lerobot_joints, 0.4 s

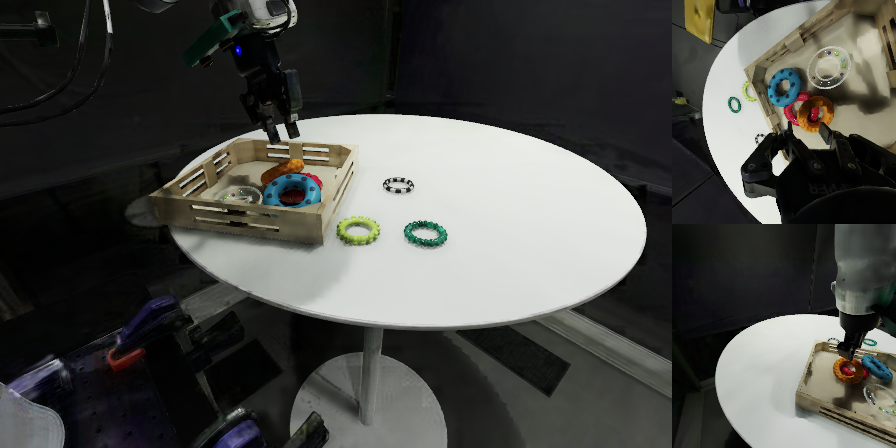R joints 28 11 3 -120 -26 118 36, 489 201 106, 3 -38 -92, -17 91 -38, 51. Camera 167 -317 291, 55 64 -53, 75 -66 -2
{"j1.pos": 27.7, "j2.pos": 10.8, "j3.pos": 3.5, "j4.pos": -120.5, "j5.pos": -25.6, "j6.pos": 118.1, "j7.pos": 36.5, "grip.pos": 58}

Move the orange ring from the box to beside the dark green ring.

{"j1.pos": 27.6, "j2.pos": 10.7, "j3.pos": 3.4, "j4.pos": -121.1, "j5.pos": -25.7, "j6.pos": 118.6, "j7.pos": 36.7, "grip.pos": 57}
